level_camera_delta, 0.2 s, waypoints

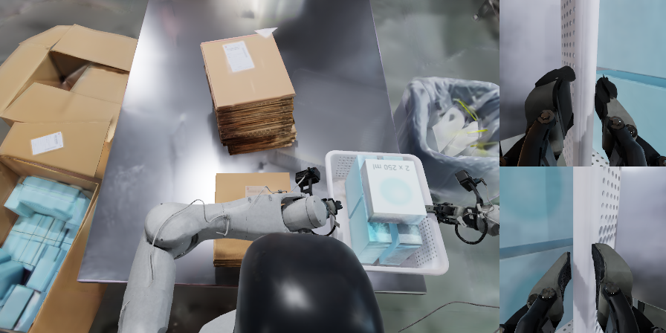R 559 988 375, -56 70 44, 75 65 -8, 17. L 271 991 386, 52 76 40, 81 -58 6, 17. Camera 1225, 2 89 46, 100 -2 0

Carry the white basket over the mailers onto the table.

R520550500498501502483 L530550500501502499483
